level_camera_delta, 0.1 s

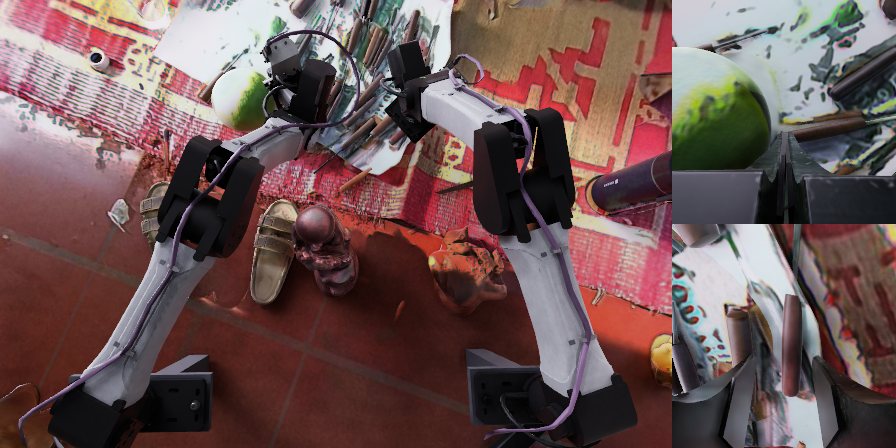R 171 794 356, 25 91 33, 66 9 -74, 47. L -117 754 429, -45 41 79, 87 3 49, 0. Camera 835, 1 99 15, 100 -1 0

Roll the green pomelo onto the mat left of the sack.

R505520488494502494499 L489496506504502498500
